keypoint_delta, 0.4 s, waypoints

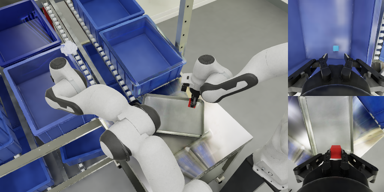R 258 1089 786, -3 100 2, 25 -1 97, 32. L -394 1047 783, -10 98 17, 83 -1 55, 60. Camera 1213, -1 80 61, 100 1 0

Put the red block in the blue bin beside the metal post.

R466445564499499539491500475 L511445483502500502495500497
